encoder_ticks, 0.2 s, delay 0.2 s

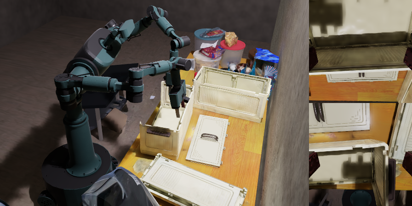R joints 42 89 165 59 -90 74 69, 730 -130 318, 17 -2 -99, -17 -99 -1, 86. L joints -79 99 48 -67 28 -69 -36, 660 71 320, 0 -1 -100, 16 99 -1, 86. Base. Head 0 75. Camera 835 -1461 1272, -15 81 -56, 98 18 0
2522,3058,3924,2724,1023,2886,2832,86,1149,3179,2593,1289,2367,1257,1636,86,0,0,2048,2048,2901

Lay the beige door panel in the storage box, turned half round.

2522,3058,3924,2724,1023,2886,2832,86,1149,3178,2593,1289,2367,1257,1636,86,18,-8,2052,2048,2900
